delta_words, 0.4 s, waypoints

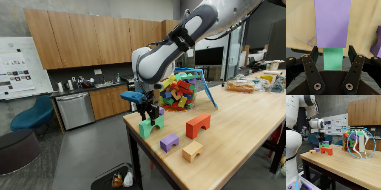R 1 295 497, 2 100 -2, 65 -3 -76, 64. Camera 364, -3 29 96, 100 9 0

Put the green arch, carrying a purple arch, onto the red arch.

R left 3 down 16 away 3 tipaway 1 tipleft 1 close 45
